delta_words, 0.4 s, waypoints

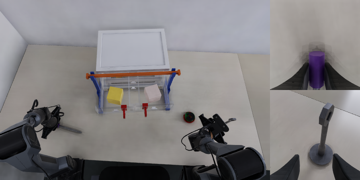R 409 845 196, 72 54 43, 52 -1 -85, 43. L -422 917 213, -12 99 4, 27 0 96, 19. Camera 937, 0 91 41, 100 0 0

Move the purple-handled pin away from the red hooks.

R right 0 tipaway 0 close 1 L left 62 up 20 away 48 tipaway 1 ccw 29 close 19
